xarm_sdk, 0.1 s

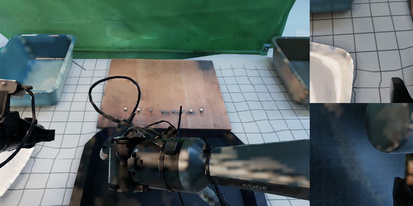R 243 22 83, 50 -22 -84, 64 -57 52, 19. L 269 284 153, 65 -2 -76, -5 -100 -2, 16. Camera 0 47 531, 67 -3 -74, -1 -100 3
right.set_servo_cartesian([243.5, 22.0, 82.9, 148.2, -8.4, 53.3])
right.set_gripper_position(160)
left.set_servo_cartesian([269.1, 284.2, 153.1, -178.5, -40.6, -3.9])
left.set_gripper_position(137)

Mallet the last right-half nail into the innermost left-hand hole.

right.set_servo_cartesian([245.6, 37.5, 52.9, 143.6, -11.6, 57.0])
right.set_gripper_position(0)
left.set_servo_cartesian([269.1, 284.2, 153.0, -178.5, -40.6, -3.9])
left.set_gripper_position(129)
